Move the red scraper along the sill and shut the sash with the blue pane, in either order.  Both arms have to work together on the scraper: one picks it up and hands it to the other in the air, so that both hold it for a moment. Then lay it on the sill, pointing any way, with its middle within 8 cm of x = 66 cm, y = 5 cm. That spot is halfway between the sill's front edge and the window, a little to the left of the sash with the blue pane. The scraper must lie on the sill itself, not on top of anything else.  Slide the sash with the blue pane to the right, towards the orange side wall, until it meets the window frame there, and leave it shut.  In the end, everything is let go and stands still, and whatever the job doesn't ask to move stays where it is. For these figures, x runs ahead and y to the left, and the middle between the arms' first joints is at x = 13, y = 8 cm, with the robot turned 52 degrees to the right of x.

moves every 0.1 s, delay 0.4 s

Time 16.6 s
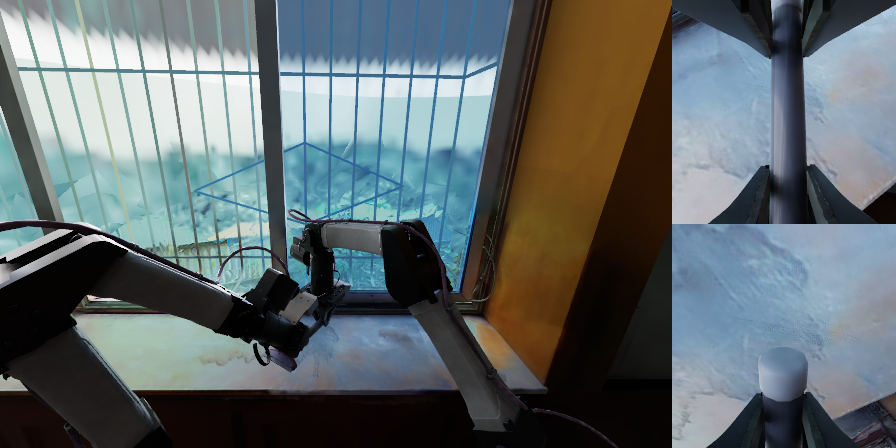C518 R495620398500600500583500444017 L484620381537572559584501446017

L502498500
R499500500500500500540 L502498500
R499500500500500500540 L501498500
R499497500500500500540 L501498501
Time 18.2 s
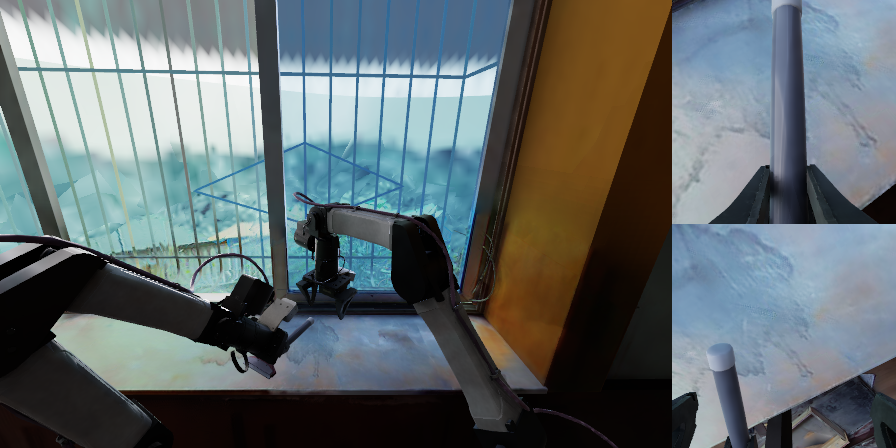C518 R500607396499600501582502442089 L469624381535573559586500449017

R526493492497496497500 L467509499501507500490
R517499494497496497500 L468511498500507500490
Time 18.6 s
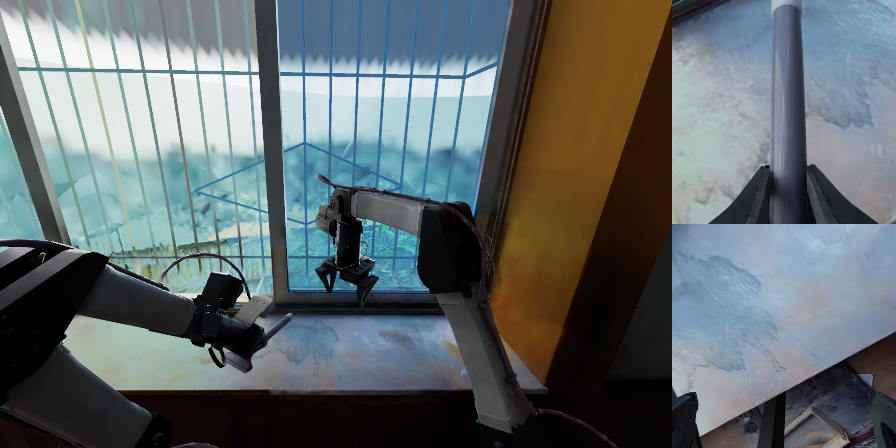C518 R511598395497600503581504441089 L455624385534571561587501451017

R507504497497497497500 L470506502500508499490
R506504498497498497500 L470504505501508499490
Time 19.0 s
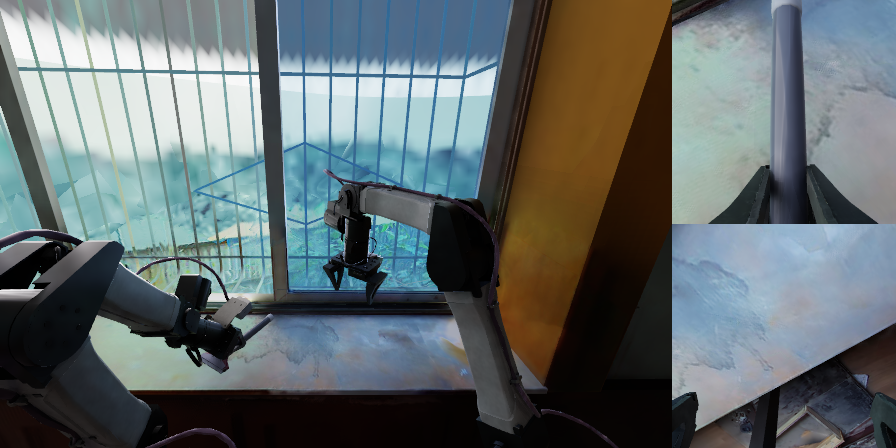C518 R514596394497600502581503442089 L441628386533573560587500451017

R504504500 L472506501501507498490
R502504501 L472506501500507498490
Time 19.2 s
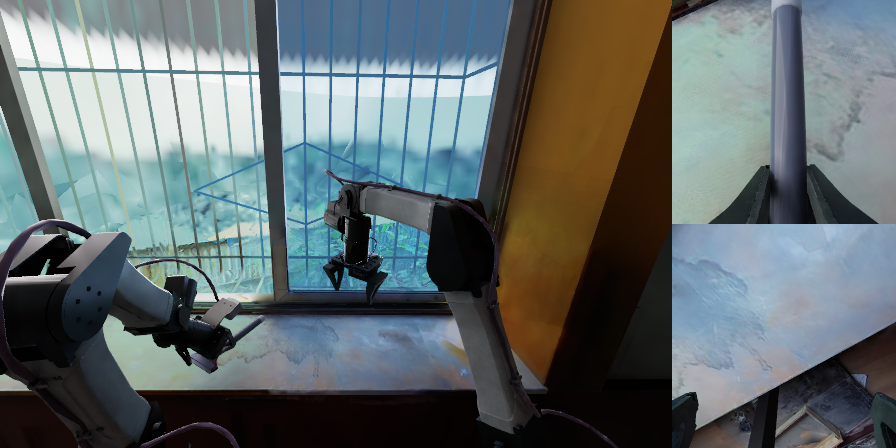C518 R514596394498600502582503443089 L434629388533573560587501451017

R501504500 L472506502500507497490
R501503500 L471506502500506497490
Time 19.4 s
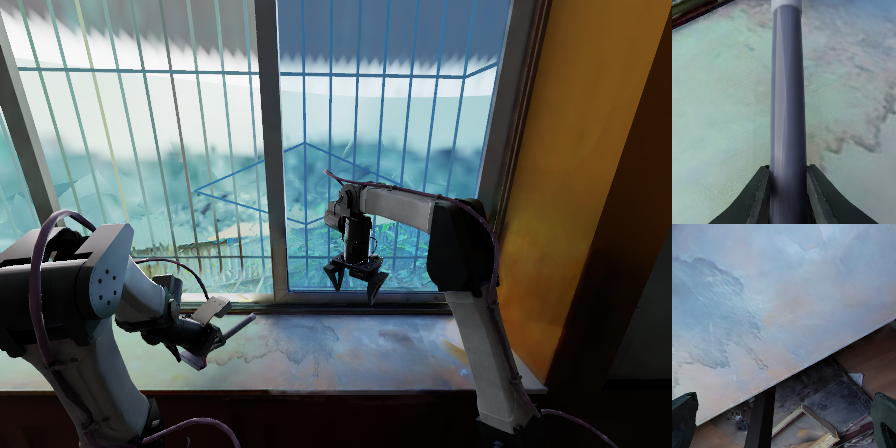C518 R514596393498600501582502443089 L429629389533572560587501451017

R501503500 L472506500500506496490
R501503500 L474507499499505496490
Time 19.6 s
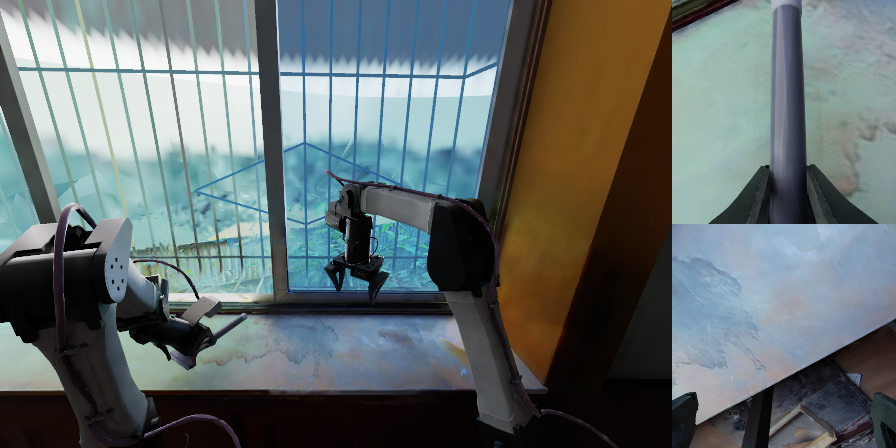C518 R515596393499600501583501444089 L422630391533572561587502450017

R500503500 L474507499499505495490
R500503501 L479511499499505495490
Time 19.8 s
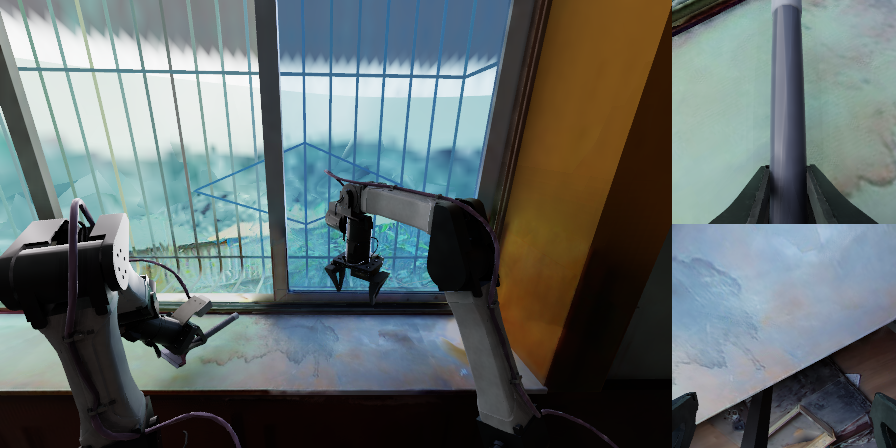C518 R515596393499600500583501444089 L413631393533572561586503449017

R500502501 L483514498499505494490
R500502501 L496519495499505494490
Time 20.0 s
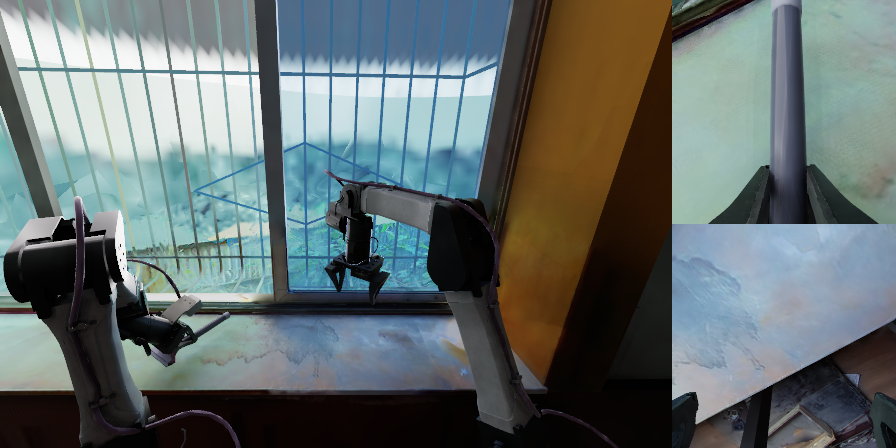C518 R515596393499600500583501444089 L406632394533572561586504449017

R500502501 L505522493499504494490
L511518493499503494490
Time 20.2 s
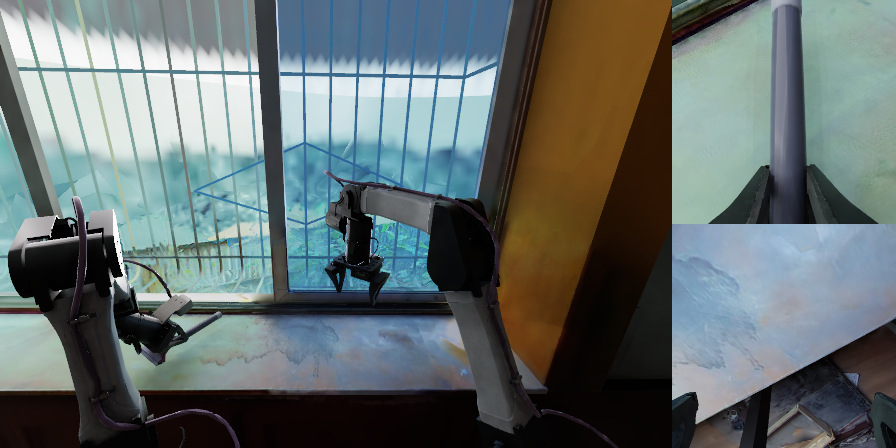C518 R515596393499600500583501444089 L399633396533572561586505449017

L511514495500502494490
L511509494500502494490
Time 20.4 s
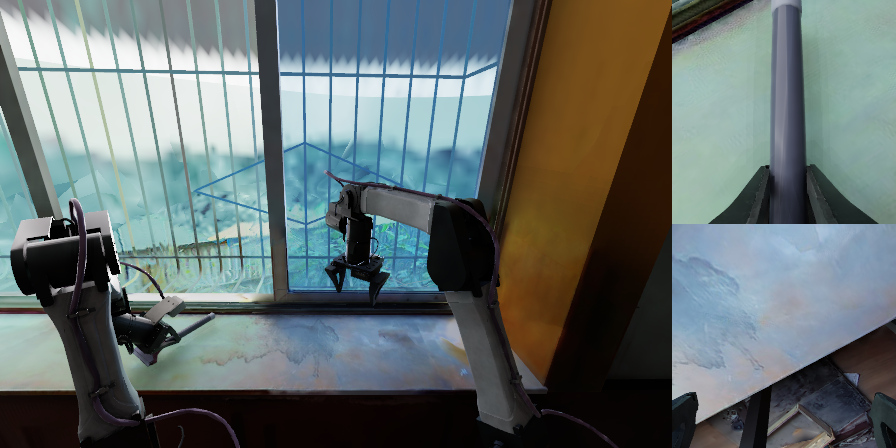C518 R515596393499600500583501444089 L395636397533573560585504448017

L512507493500502494490
L512506492499501494516
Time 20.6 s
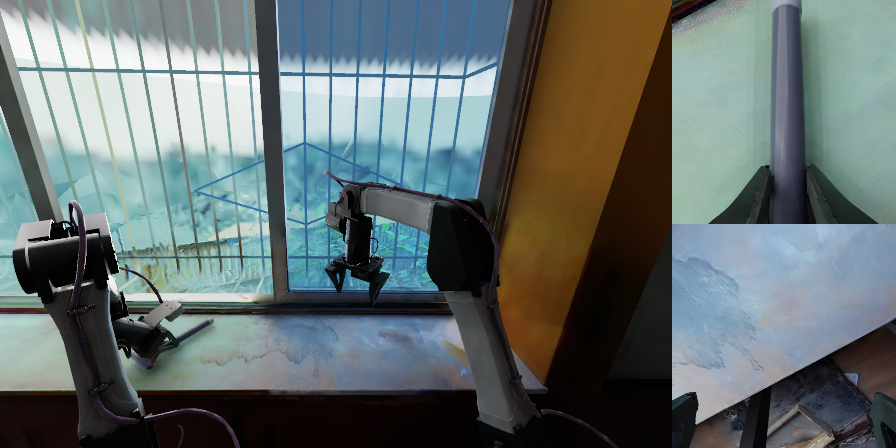C518 R515597393499600500583501444089 L395638396534573559585504447017

L512506492498501494516
L513506491498501494514
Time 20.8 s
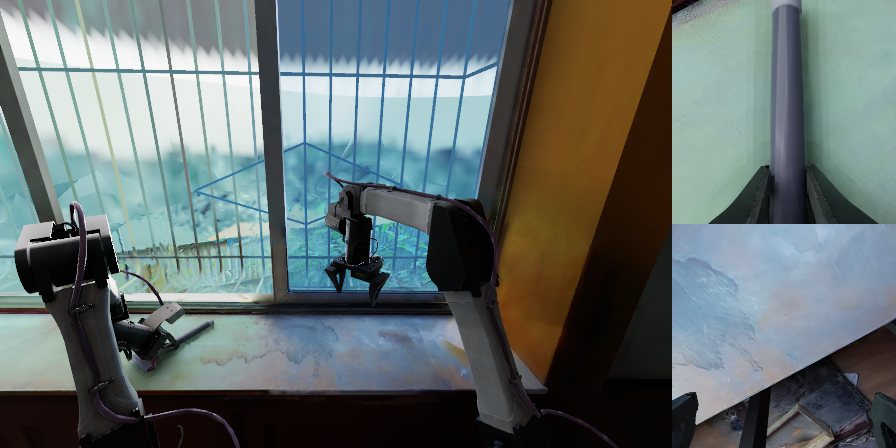C518 R515597393499600500583500444089 L395639397534573559584504446017

L513507491498501494500
L512507491497501494500
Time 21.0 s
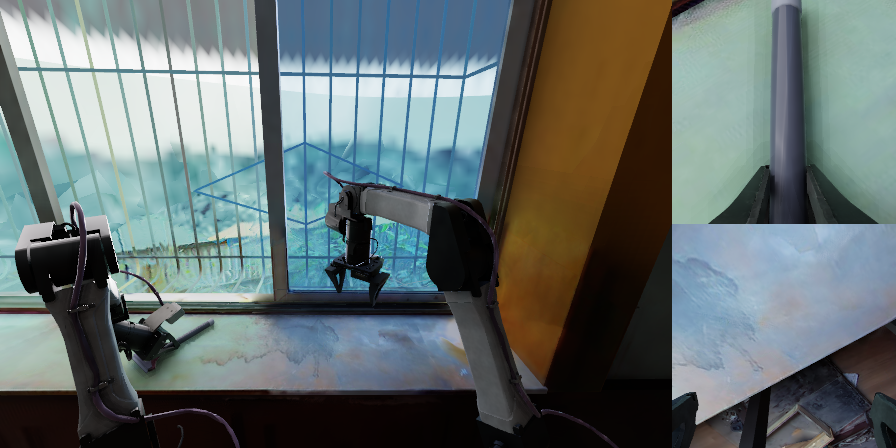C518 R515597393500600500583500444089 L395639397534572560584505446018

L509506492497500495500
L505500492497500497540
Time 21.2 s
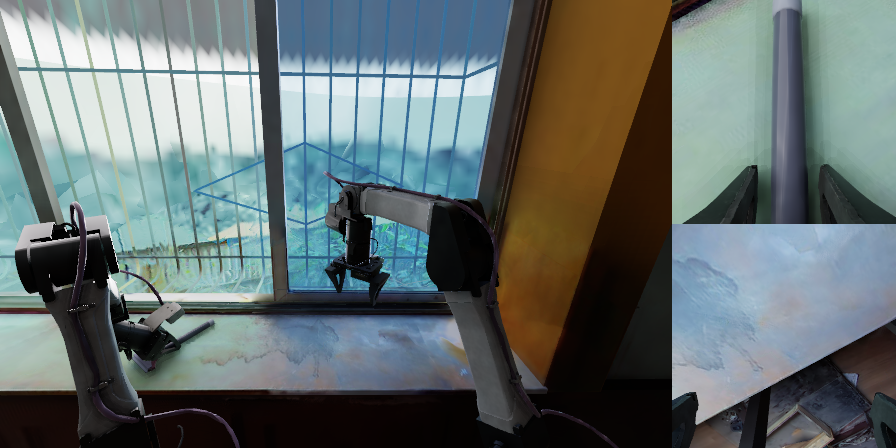C518 R515597393500600500583500444089 L395639397535572560584505446032

L502494492497500498540
L499480489497500499540
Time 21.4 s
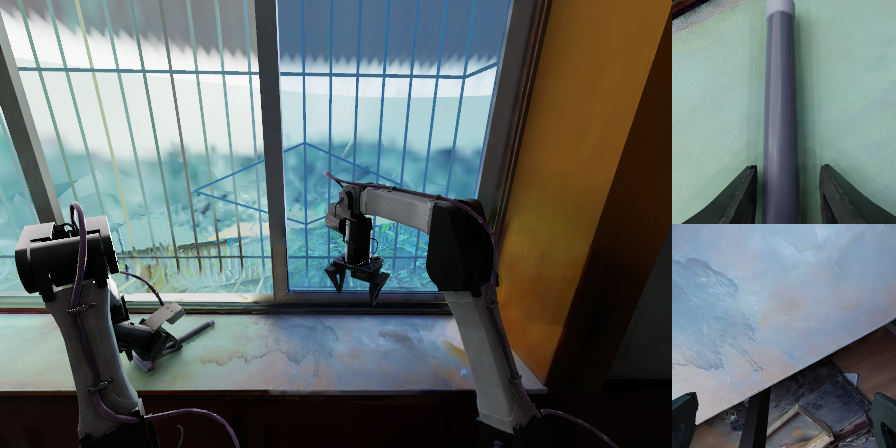C518 R515597393500600500583500444089 L397639397537571560584503445032

L495468489498500501519
L492464491499499502510
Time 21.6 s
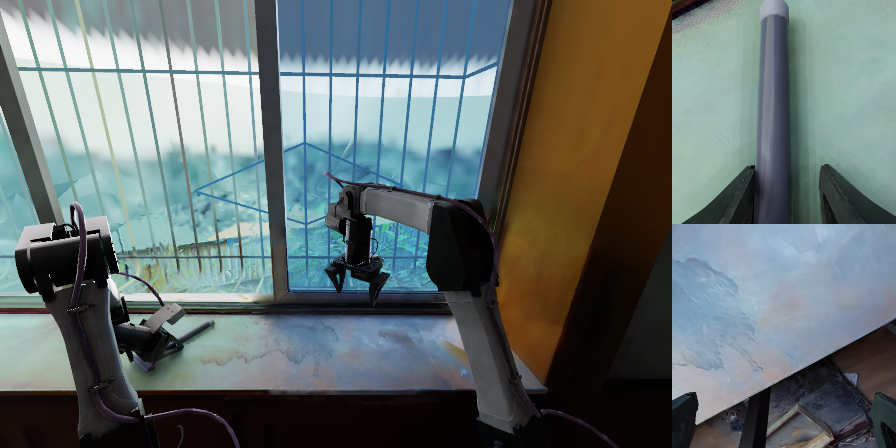C518 R515597393500600500583500444089 L397639396538570561584502445049

L489460496501500504500
L491464497501500504500
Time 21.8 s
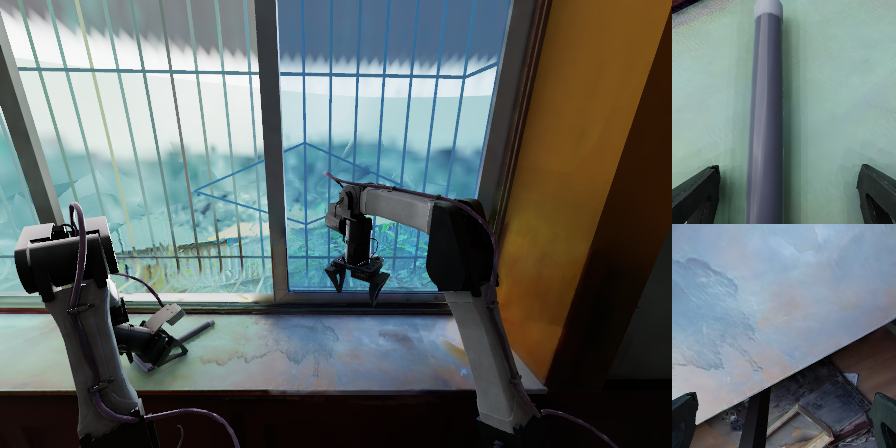C518 R515597393500600500583500444089 L398639395540570560583500445075

L493468496
L494471497
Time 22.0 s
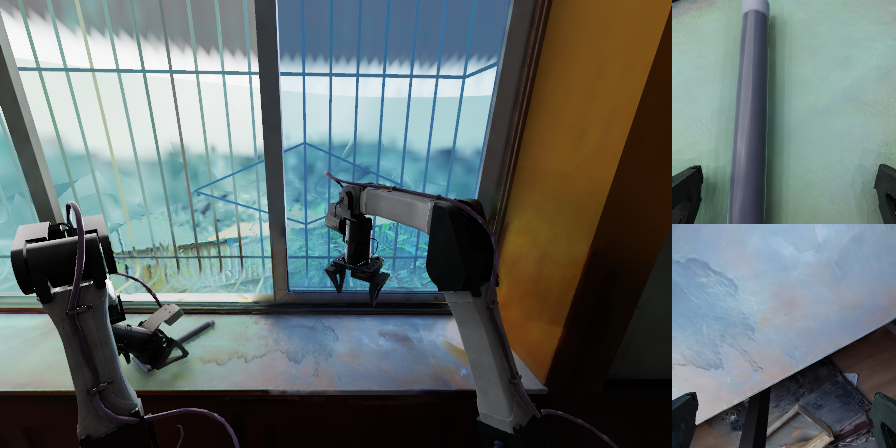C518 R515597393500600500583500444089 L398637393541570558584497445089

L493473498501500503500
L493476500502500503500
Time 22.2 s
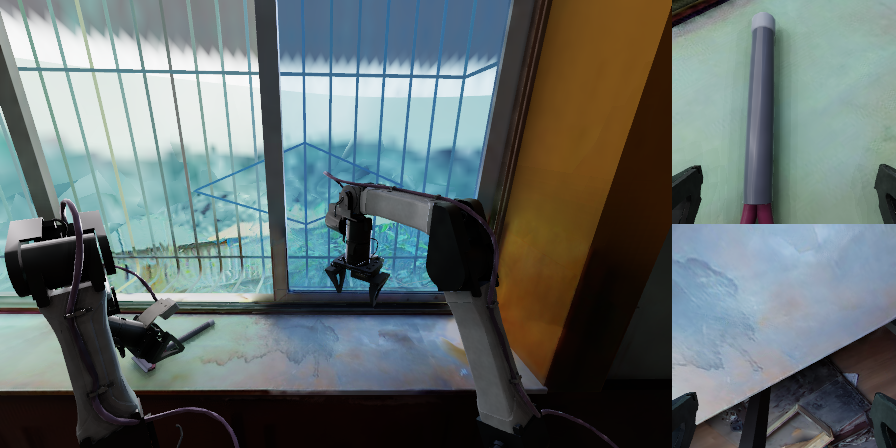C518 R515597393500600500583500444089 L397631392540571558584498445089

L493477500502500504500
L493476501502500504500
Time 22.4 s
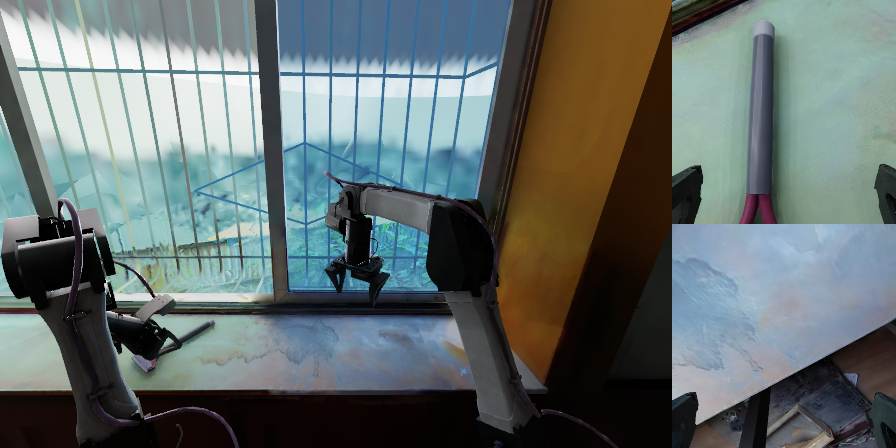C518 R515597393500600500583500444089 L397629391541571558584497445089

L493475501503500504500
L492475502503500504500
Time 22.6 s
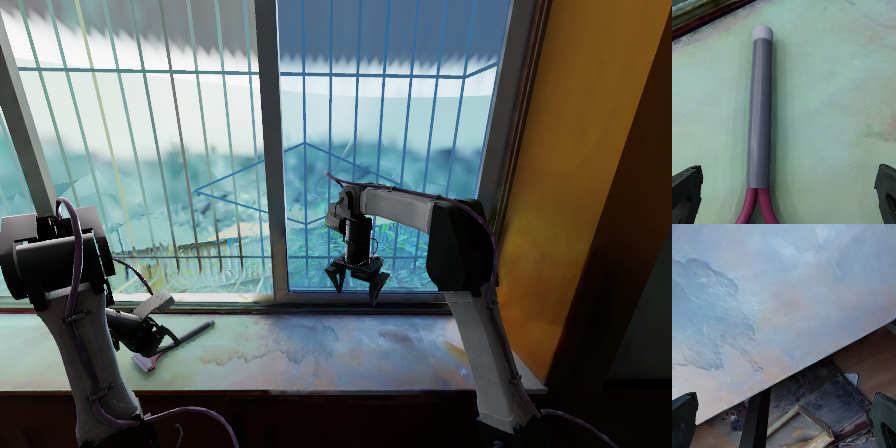C518 R515597393500600500583500444089 L396627390541571557584496445089

L493479502503500504500
L494481503503500504500
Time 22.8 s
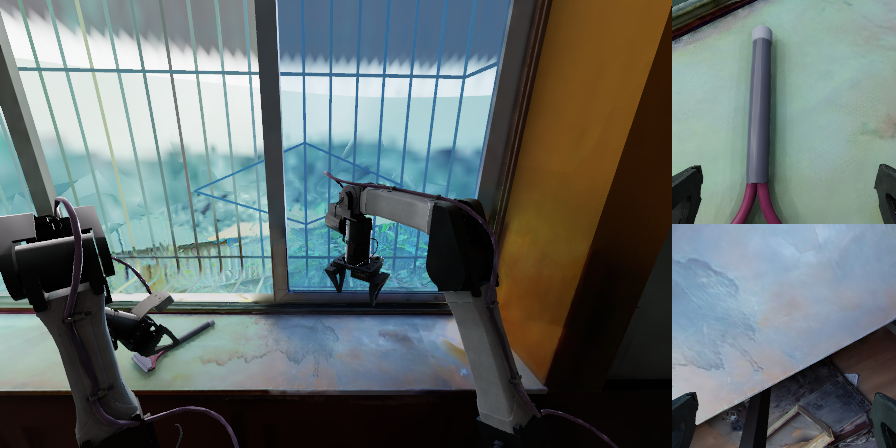C518 R515597393499600500583500444089 L397626389541571557584495445089

L495483503503500504500
L494483504503500504500
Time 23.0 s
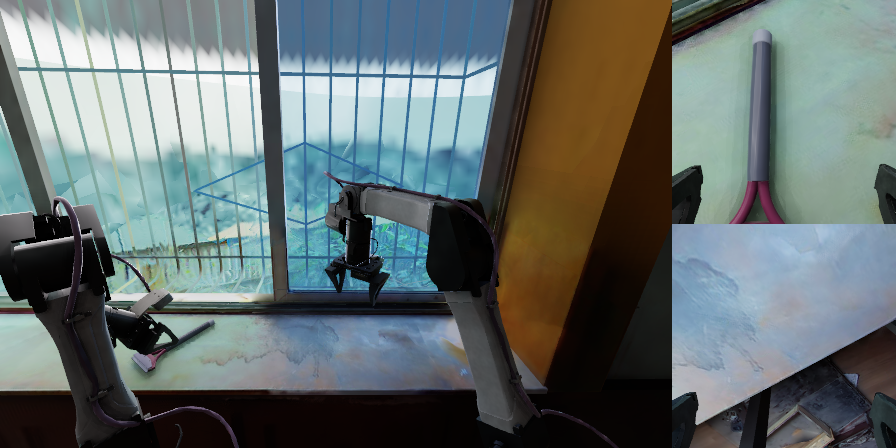C518 R515597393499600500583500444089 L396624389541571557584496445089

L494483504504500505500
L493483505504500505500
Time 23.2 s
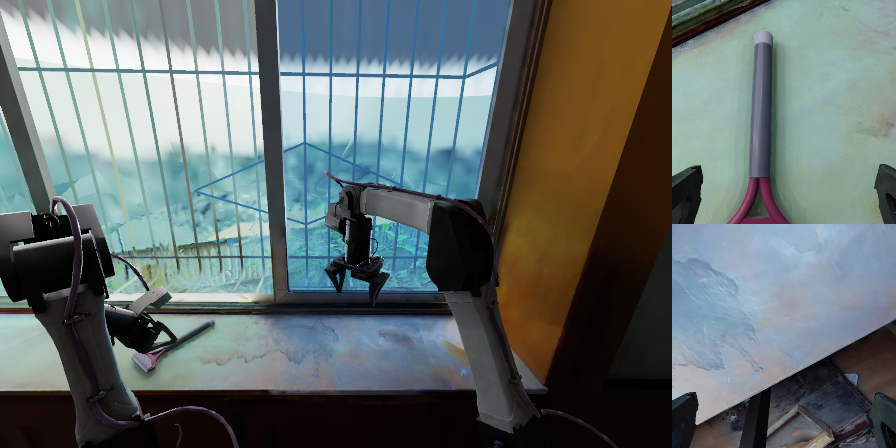C518 R515597393499600500583500444089 L396624389541571557583495445089

L494486504503500504500
L495492503502500503500
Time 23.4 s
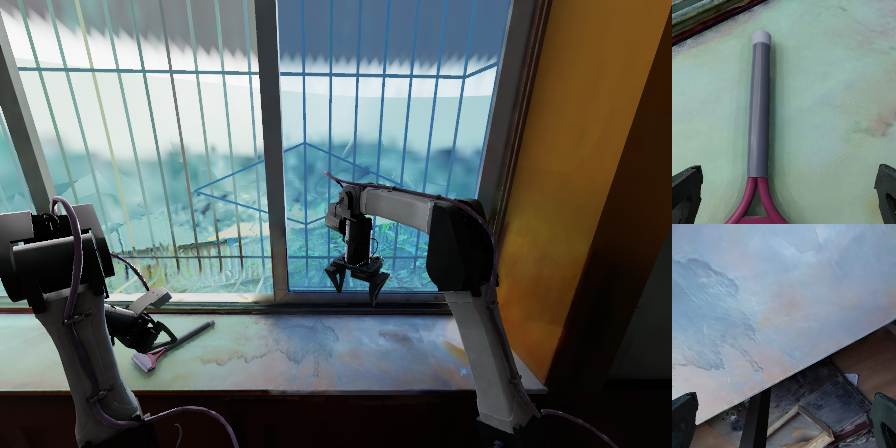C518 R515597393499600500583500444089 L396624389542571557583495445089

L498499500
L500502499
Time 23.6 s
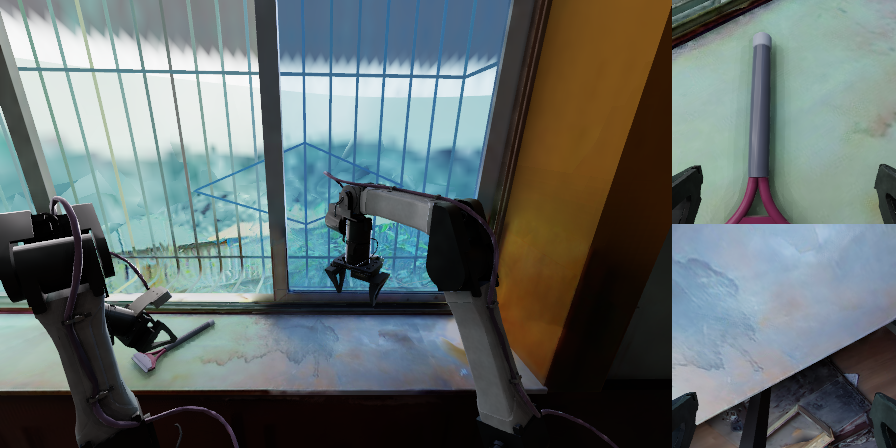C518 R515597393499600500583500444089 L396622389541571557583496445089

L501502499
L501502499
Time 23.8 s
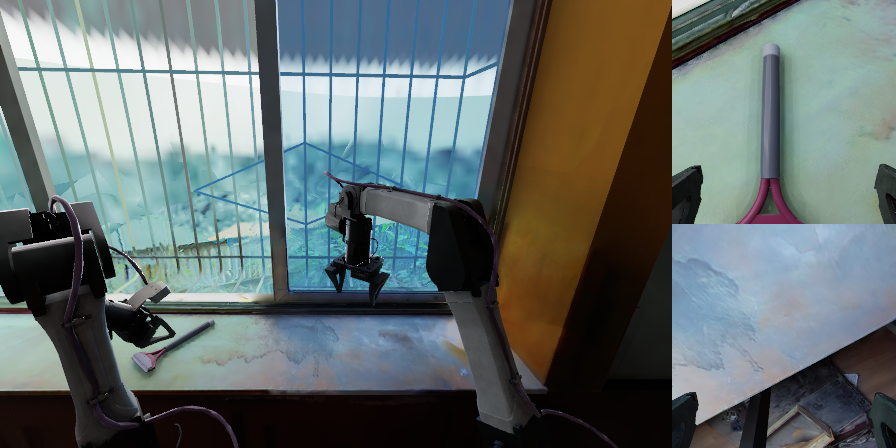C518 R515597393499600500583500444089 L394619390539571559583501445089

L501502499
L501502499
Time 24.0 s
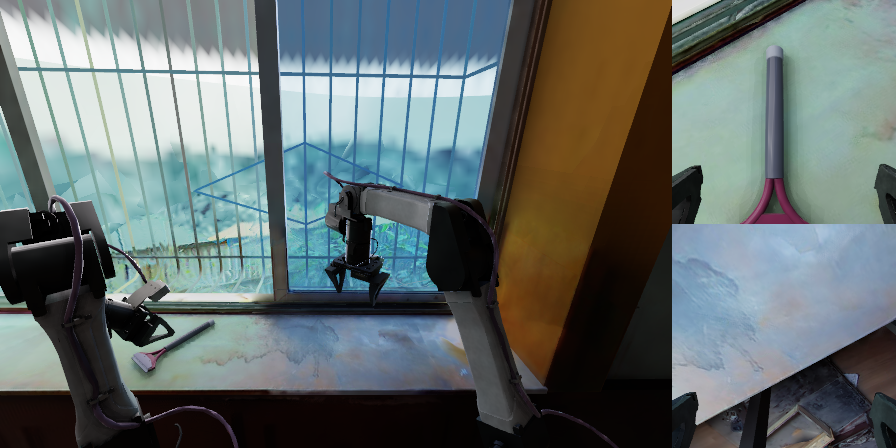C518 R515597393499600500583500444089 L394619390539571559583501445089

L501502499
L501502499
L501502499
L501502499
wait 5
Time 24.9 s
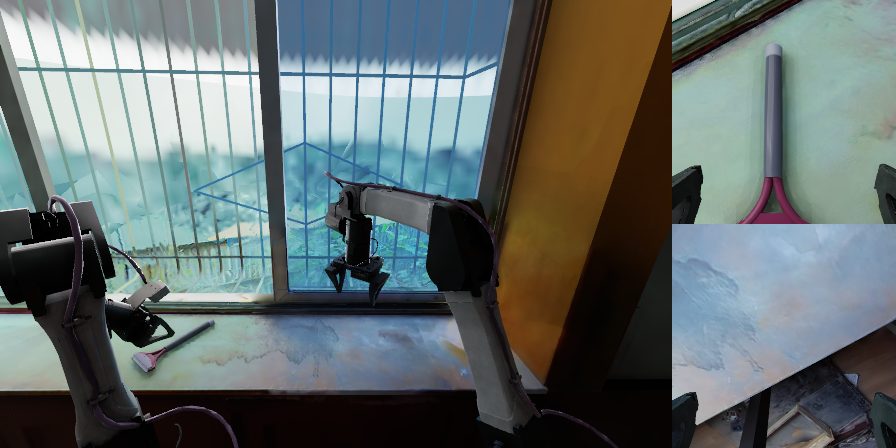C518 R515597393499600500583500444089 L394619390539571559583500445089

hold
hold
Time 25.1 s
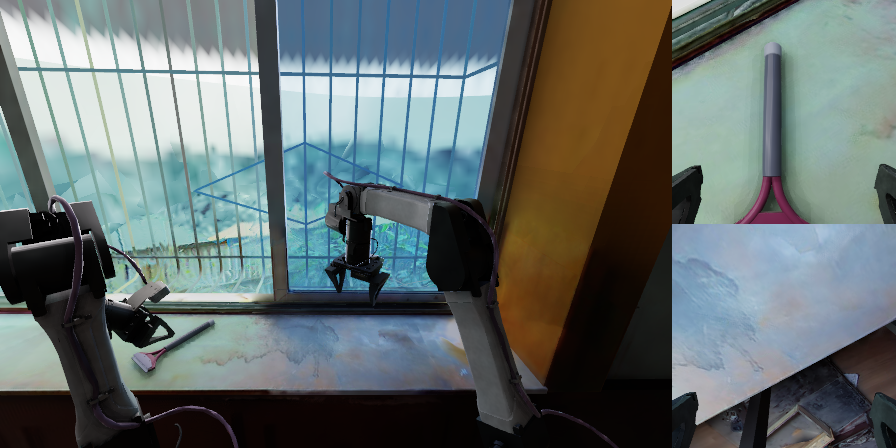C518 R515597393499600500583500444089 L394620390539571559584500445089

hold
hold
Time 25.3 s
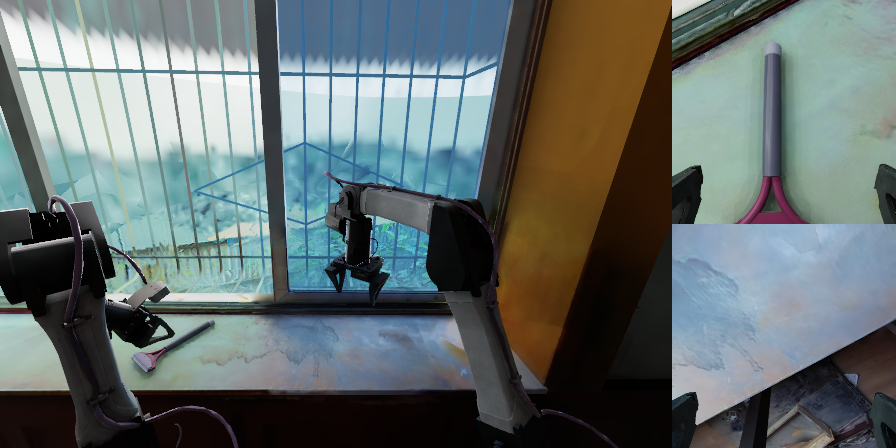C518 R515597393499600500583500444089 L394620390539571559584500445089

hold
hold
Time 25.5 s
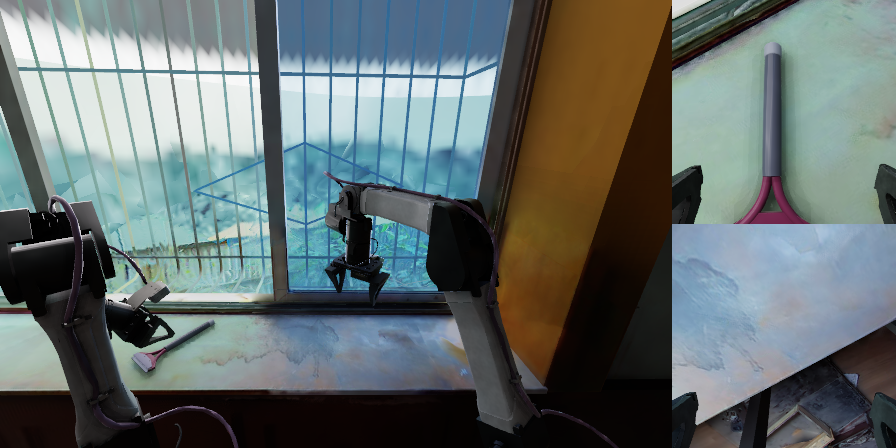C518 R515597393499600500583500444089 L394620390539571559584500445089

hold
hold
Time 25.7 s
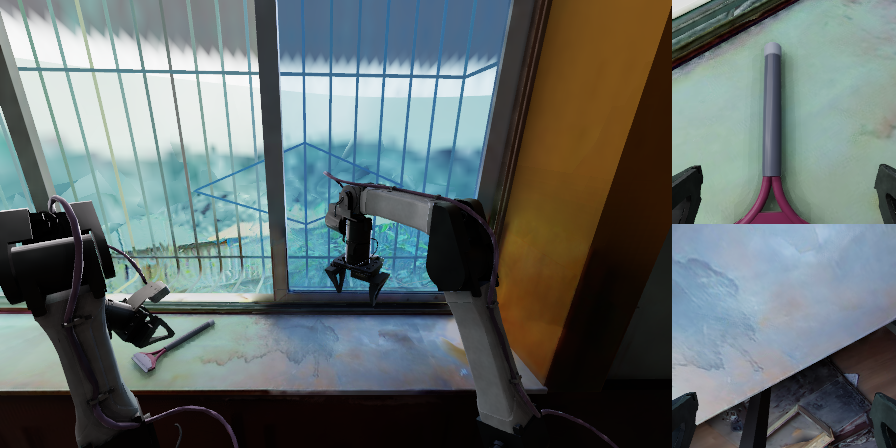C518 R515597393499600500583500444089 L394620390539571559584500445089

hold
hold
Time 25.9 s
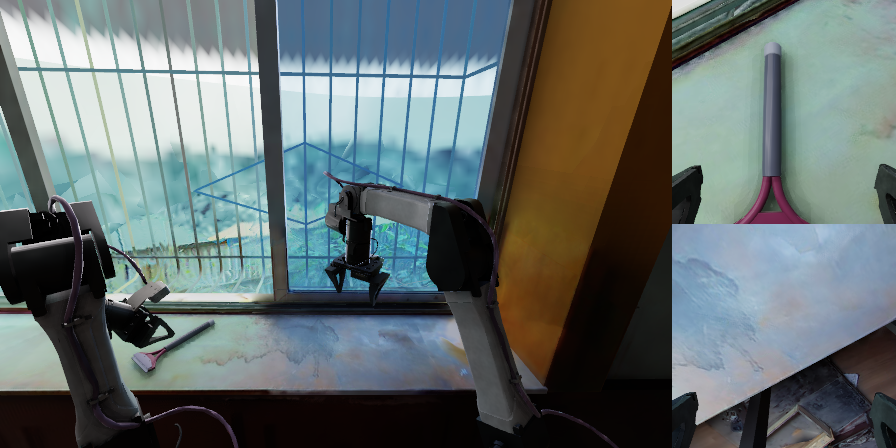C518 R515597393499600500583500444089 L394620390539571559584500445089

done
